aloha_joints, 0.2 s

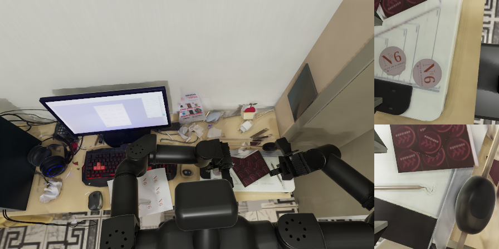R joints -76 -93 95 -119 -108 63 -25, 277 -410 68, 10 3 -99, 26 -97 -1, 87. L joints -73 6 -100 -96 -19 7 -81, 309 -115 72, 0 0 -100, -8 100 0, 90. Camera 28 35 1166, 44 -1 -90, -6 -100 -2
[-1.277, 0.110, -1.738, -1.682, -0.331, 0.129, -1.405, 0.85, -1.324, -1.630, 1.657, -2.071, -1.883, 1.096, -0.436, 0.81]

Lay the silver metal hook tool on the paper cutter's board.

[-1.288, 0.113, -1.724, -1.695, -0.322, 0.135, -1.418, 0.85, -1.335, -1.636, 1.643, -2.077, -1.907, 1.116, -0.460, 0.85]
